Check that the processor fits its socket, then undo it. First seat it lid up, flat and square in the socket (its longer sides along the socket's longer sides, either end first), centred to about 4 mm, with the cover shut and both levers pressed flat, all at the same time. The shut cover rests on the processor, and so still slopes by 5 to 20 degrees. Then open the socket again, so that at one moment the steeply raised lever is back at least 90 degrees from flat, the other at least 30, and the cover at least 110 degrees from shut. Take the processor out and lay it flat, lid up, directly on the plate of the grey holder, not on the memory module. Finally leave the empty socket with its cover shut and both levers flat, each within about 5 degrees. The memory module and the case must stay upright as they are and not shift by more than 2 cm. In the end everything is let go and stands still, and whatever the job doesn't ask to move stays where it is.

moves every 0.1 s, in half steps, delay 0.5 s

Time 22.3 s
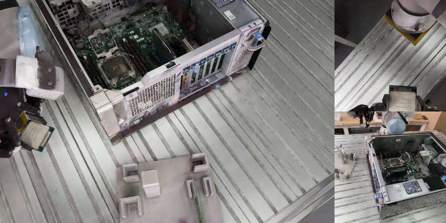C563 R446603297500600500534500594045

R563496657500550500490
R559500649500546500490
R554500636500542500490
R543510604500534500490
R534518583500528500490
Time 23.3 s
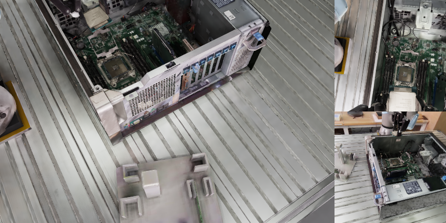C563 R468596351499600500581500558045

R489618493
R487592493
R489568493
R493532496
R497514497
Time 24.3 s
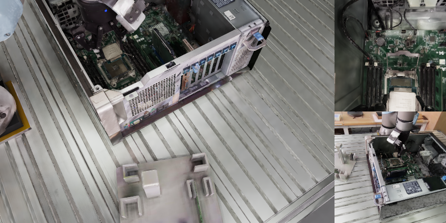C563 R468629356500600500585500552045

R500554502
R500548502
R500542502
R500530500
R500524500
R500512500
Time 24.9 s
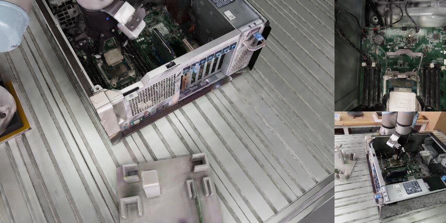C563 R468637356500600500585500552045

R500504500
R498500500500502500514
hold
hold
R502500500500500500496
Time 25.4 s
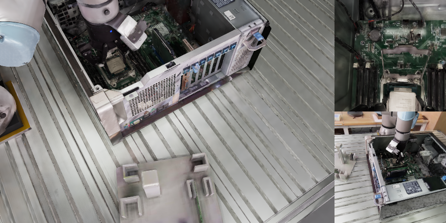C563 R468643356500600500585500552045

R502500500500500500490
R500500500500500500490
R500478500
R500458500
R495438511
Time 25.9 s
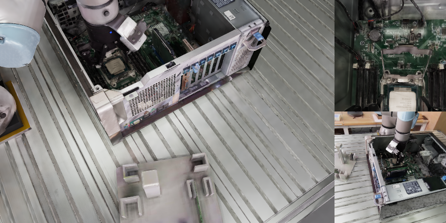C563 R468644356500600500586500551059

R488436522
R478438538
R473444547
R466464561
R462480569
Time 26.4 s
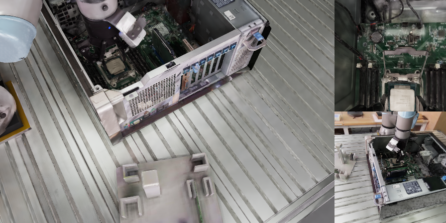C563 R468639356500600500586500551049

R454496575
R453500577
R464506559
R477512542
R491520518
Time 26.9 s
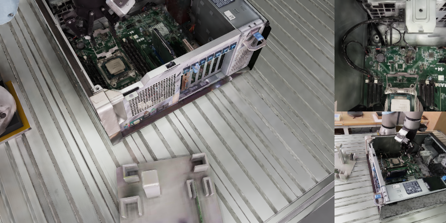C563 R461627367500600500586500551049

R494530509
R499530496
R501526494
R507514487
R508508484
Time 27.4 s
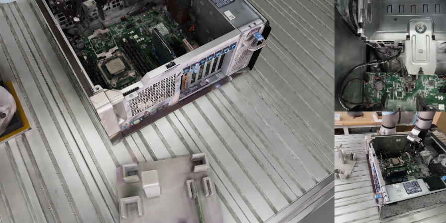C563 R454629379500600500586500552049

R513502474
R516500469
R527496453
R534494441
R534496439
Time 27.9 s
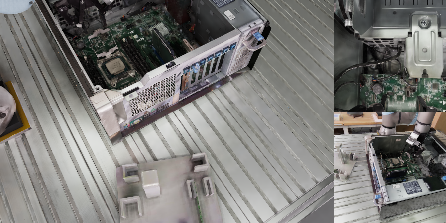C563 R455633378500600500586500551049

R530500448
R524502455
R523500458
R513500472
R505500489
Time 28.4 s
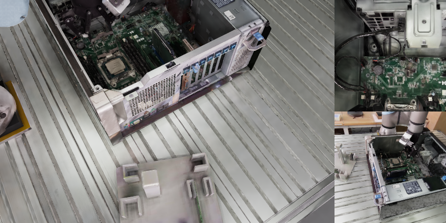C563 R461632369500600500586500551049

hold
hold
hold
R508486486500500500518
R517472473500500500518
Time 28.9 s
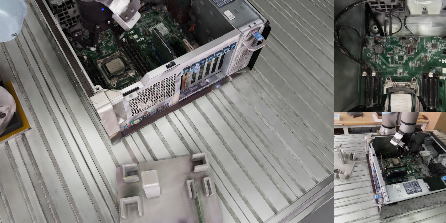C563 R466632360500600500586500551049

R531454450500500500518
R538450440500500500505
R547462423
R550478420
R551496416
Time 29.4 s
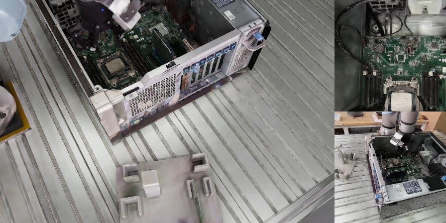C563 R467630358500600500586500551061

R548502419
R536508439
R525510459
R510522484
R503532495
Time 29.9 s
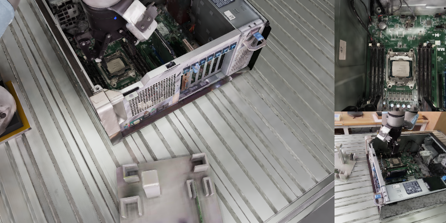C563 R477623342500600500586500551066

R497540503
R497540505
R490528514
R486516523
R472504544
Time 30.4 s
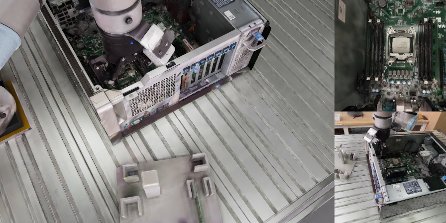C563 R482627333500600500586500551066

R464502559
R454506575
R451514578
R457524571
R464530559
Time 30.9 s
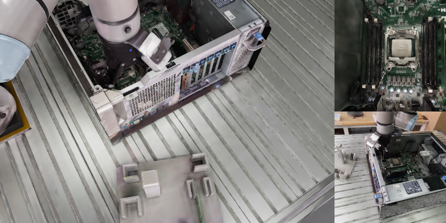C563 R480632336500600500586500551066

R478540538
R484546523
R494540509
R497530503
R500520502
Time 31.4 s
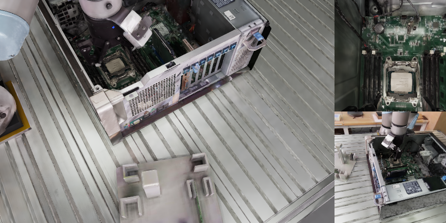C563 R471635351500600500586500551066

R498518501
R498510501
R498506500
hold
hold
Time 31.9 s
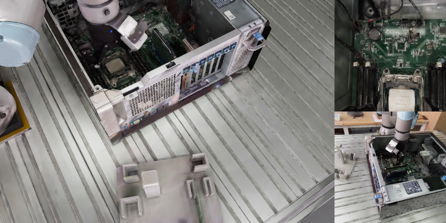C563 R468643355500600500586500551066

hold
R500486498
R501470496
R509458488
R513462481
R523472467
R528480456
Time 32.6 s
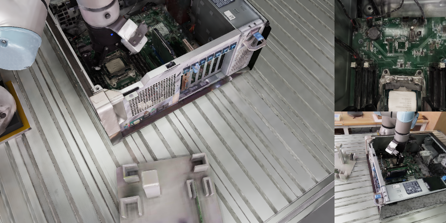C563 R468645355500600500586500551066

R528490456500500500460
R524496463500500500460
R513500481500500500460
R507500489500500500460
R502498499500500500467
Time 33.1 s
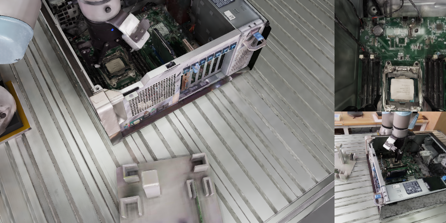C563 R471638351500600500586500551066

R502498499500500500475
R502498500500500500488
hold
hold
hold
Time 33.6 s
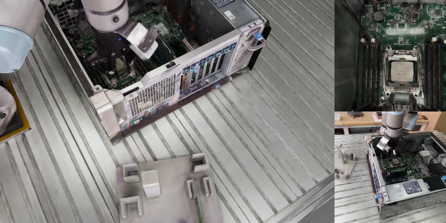C563 R474637345500600500586500551020

R500514500
R500530498
R500540498
R499536498
R498522500
R498510500
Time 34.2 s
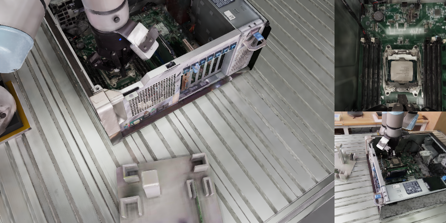C563 R474637345500600500586500551001

R497502505
R493502511
R493496511
R494490507
R495484505
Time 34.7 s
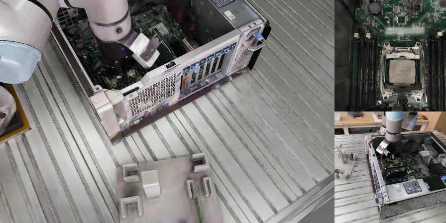C563 R475643345500600500586500551001

R495482505
R494476509
R493472511
R495466513
R492464516
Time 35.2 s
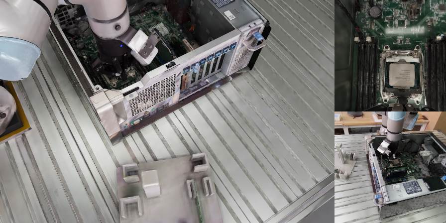C563 R474642346500600500586500551001

R485460525
R481460532
R478468536
R478478538
R474488545
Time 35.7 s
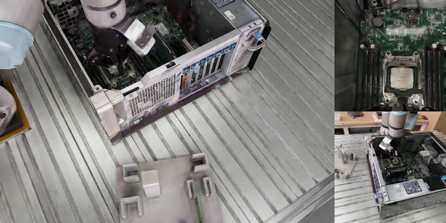C563 R472636349499600500586501551001

R471494550
R471498548
R475500541
R483502525
R491502510
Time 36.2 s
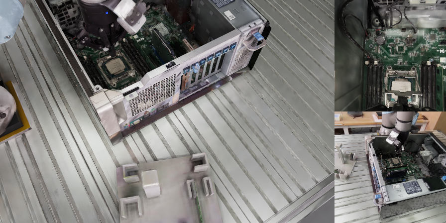C563 R467629357500600500586500551001

hold
hold
R508508486500508500540
R516516471500516500540
R525528459500524500540
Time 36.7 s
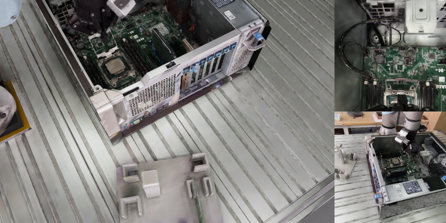C563 R463629365500600500586500551001

R523536458500524500540
R519540468500516500540
R512540478500508500540
R504524491500502500534
R501510496500502500521
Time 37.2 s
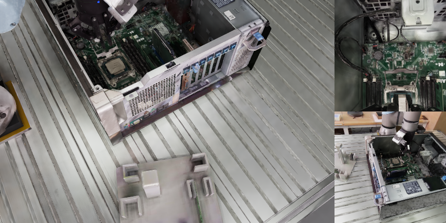C563 R465631361500600500590500545027

R498500500500500500509
hold
hold
hold
hold
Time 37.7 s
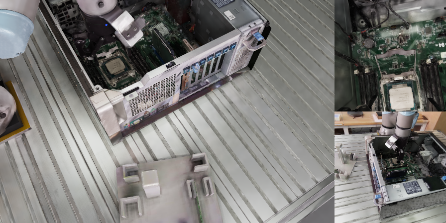C563 R468638356500600500593500538086

R500520500
R500538500
R500548500
R500542500
R500532500
R500524500
R500512500
R500506500
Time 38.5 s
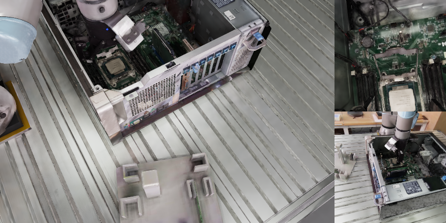C563 R468643356500600500593500538087

R500500500500500500488
R500500500500500500488
R500500500500500500488
R500500500500500500494
R500498500500498500494
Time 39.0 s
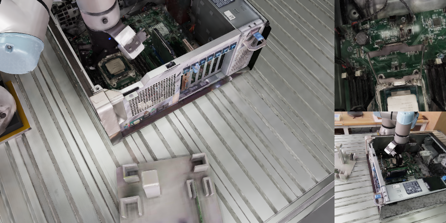C563 R468648356500600500593500538087

R500494500500498500494
R500490500500496500490
R500490500500496500490
R500494500
hold
hold
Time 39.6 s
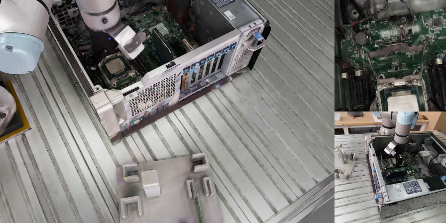C563 R468647356500600500592500538081

hold
R500500498500500500514
R500498498500500500507
R500502500500502500507
R500506500500504500500
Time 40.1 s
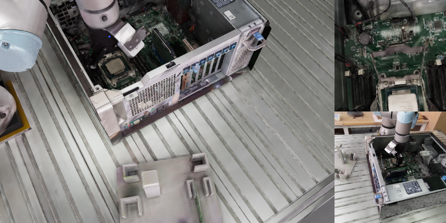C563 R468646356500600500592500540080

R502508500
R500506500
hold
hold
R498502500500502500484
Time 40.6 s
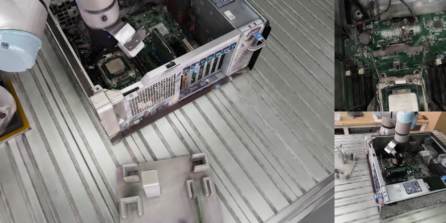C563 R468646356500600500592500539086

R500502500500502500484
R500498500500500500484
R500494500500498500490
R500488500500494500490
R500486500500492500490
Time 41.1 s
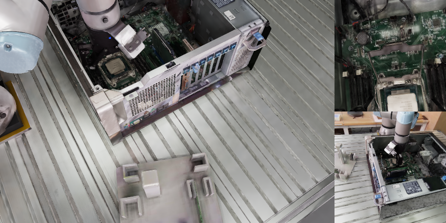C563 R468647356500600500592500538086

R500484500500490500490
R500486500500488500490
R500486500500486500490
R500486500500484500490
R500484500500480500490
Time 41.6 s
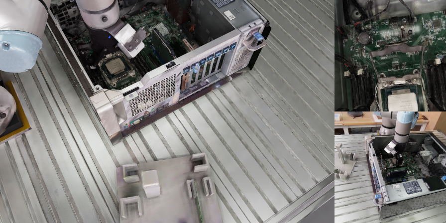C563 R468646356500600500591500540080

R500484500500478500490
R500484502500472500490
R500484502500472500490
R500490502500480500490
R500496500500492500490
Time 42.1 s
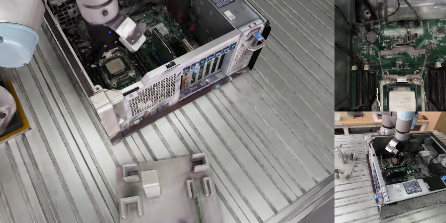C563 R468643356500600500587500549078

hold
hold
R500498500500500500514
R500498500500500500510
R489500520500510500510
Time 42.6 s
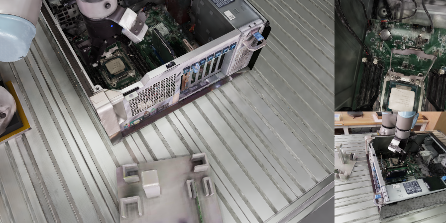C563 R468640356500600500577500564075

R480502538500518500500
R473502549500524500500
R472502544500522500500
R483502527500514500500
R493502513500506500500
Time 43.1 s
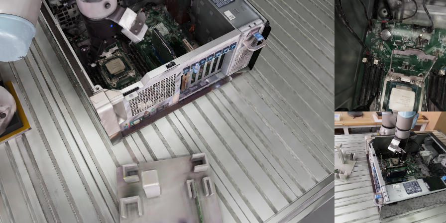C563 R467640356500600500578500563086

R500500500500500500483
R500500500500500500483
R507490489500500500483
R511482480
R518464470
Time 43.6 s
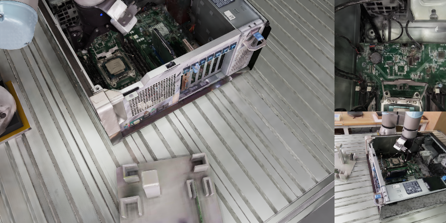C563 R463640364500600500586500552085

R521456468
R524454463
R527462459
R529474452
R532484448
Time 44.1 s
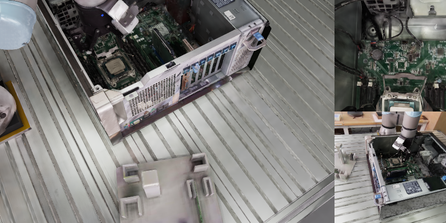C563 R464638362499600500585500552068

R529492452
R525496459
R514498477
R507498489
hold
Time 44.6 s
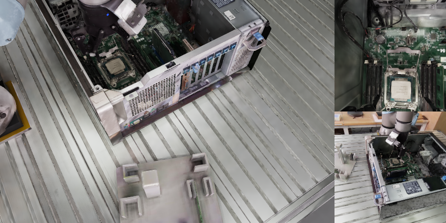C563 R470630352500600500585500552068

hold
R492502514500500500486
R484504531500500500486
R477508540500500500486
R478508536
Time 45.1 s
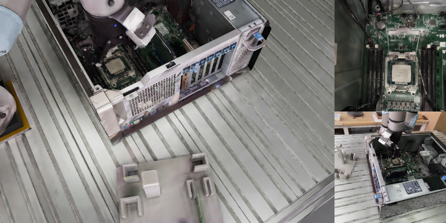C563 R473630347500600500586500552068

R486504521
R493502511
hold
hold
hold
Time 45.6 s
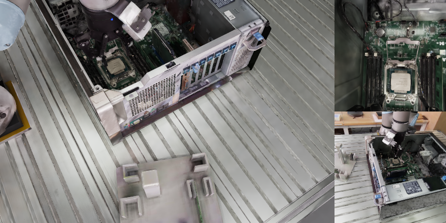C563 R470630352500600500585500552054

hold
R497516505
R494532509
R493550511
R494554507
R497548503
R498536501
R500524502
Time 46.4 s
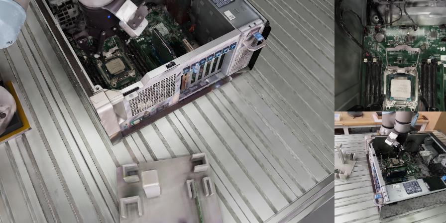C563 R469633354500600500585500552054

R500522500
R500512500
R500506500
R500500500500500500475
R500500500500500500475
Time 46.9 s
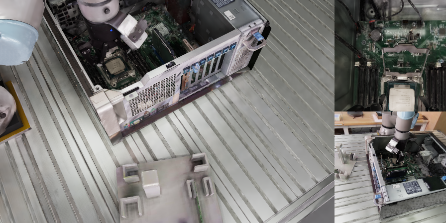C563 R468643355500600500585500552054

R500500500500500500476
R498496500500500498484
R500498500500500500485
R498496500500500500485
hold
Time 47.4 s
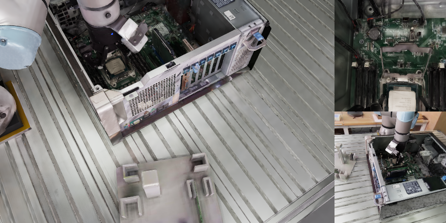C563 R468644355500600500585500552045

hold
hold
hold
R502482499
R502464499
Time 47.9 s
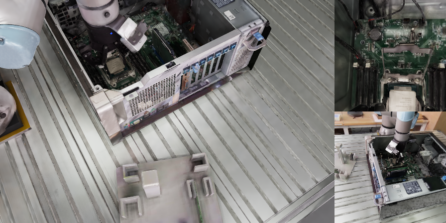C563 R468644355500600500585500552045

R504430499
R502412499
R508388492500498498490
R512382485500494498490
R526376463500486498490
R534380449500480500490
R544376433500476500490
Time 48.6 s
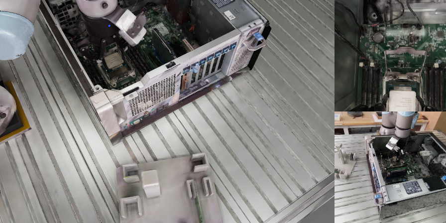C563 R468634355500600500585500552045

R546374427500474500490
R546390427500470500490
R543410430500468500490
R543442430500460500490
R546460425500454500490
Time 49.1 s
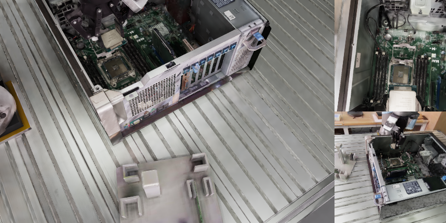C563 R472610348500600500580500559045

R551490414500444500490
R557504407500440500490
R561532398500442498490
R566550395500446500490
R568576389500452500490
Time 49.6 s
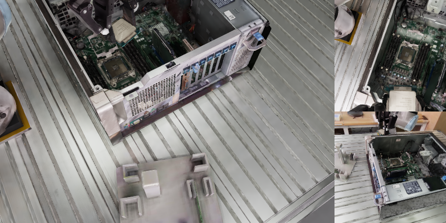C563 R482589332500600500562500578045

R569588386500454500490
R562582396499462498490
R554572411500468500490
R539550438500478500490
R529536452500482500490
